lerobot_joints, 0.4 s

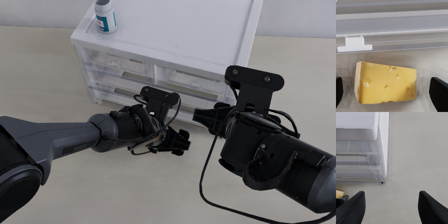R joints 41 87 -63 -42 56 83, 314 -125 202, 62 -15 -77, -24 -97 0, 55. L joints -44 120 -69 27 21 -43, 374 30 22, 43 -14 -89, -33 -94 -1, 91. Camera 8 -7 706, 53 3 -85, 5 -100 0
{"right_j1.pos": 41.3, "right_j2.pos": 87.4, "right_j3.pos": -62.5, "right_j4.pos": -42.2, "right_j5.pos": 56.2, "right_j6.pos": 82.8, "right_grip.pos": 56, "left_j1.pos": -43.6, "left_j2.pos": 120.0, "left_j3.pos": -69.2, "left_j4.pos": 27.4, "left_j5.pos": 21.4, "left_j6.pos": -43.4, "left_grip.pos": 93}

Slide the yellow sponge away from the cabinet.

{"right_j1.pos": 41.3, "right_j2.pos": 87.4, "right_j3.pos": -62.5, "right_j4.pos": -42.2, "right_j5.pos": 56.2, "right_j6.pos": 82.8, "right_grip.pos": 56, "left_j1.pos": -43.1, "left_j2.pos": 119.9, "left_j3.pos": -68.8, "left_j4.pos": 27.6, "left_j5.pos": 19.7, "left_j6.pos": -43.7, "left_grip.pos": 64}
